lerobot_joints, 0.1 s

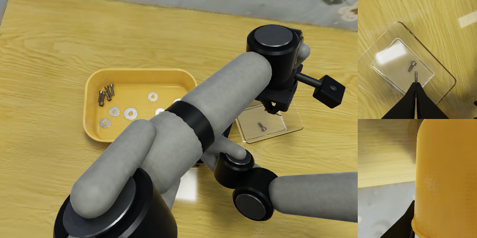R joints -65 20 -111 -90 -76 39 -48, 480 -17 65, 82 6 -57, 3 99 13, 3. L joints -52 -15 -56 -47 -20 16 -86, 448 -167 96, -35 -18 -92, -83 53 21, 1. Camera 269 68 656, 28 -7 -96, -5 -100 6
{"right_j1.pos": -64.8, "right_j2.pos": 20.2, "right_j3.pos": -111.2, "right_j4.pos": -90.0, "right_j5.pos": -76.1, "right_j6.pos": 38.9, "right_j7.pos": -47.7, "right_grip.pos": 3, "left_j1.pos": -52.4, "left_j2.pos": -15.1, "left_j3.pos": -56.3, "left_j4.pos": -47.0, "left_j5.pos": -19.5, "left_j6.pos": 15.7, "left_j7.pos": -85.9, "left_grip.pos": 2}

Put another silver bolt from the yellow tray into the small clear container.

{"right_j1.pos": -64.8, "right_j2.pos": 20.2, "right_j3.pos": -111.3, "right_j4.pos": -90.1, "right_j5.pos": -75.9, "right_j6.pos": 38.6, "right_j7.pos": -47.9, "right_grip.pos": 0, "left_j1.pos": -52.4, "left_j2.pos": -15.0, "left_j3.pos": -56.3, "left_j4.pos": -47.3, "left_j5.pos": -19.4, "left_j6.pos": 15.8, "left_j7.pos": -85.9, "left_grip.pos": 0}
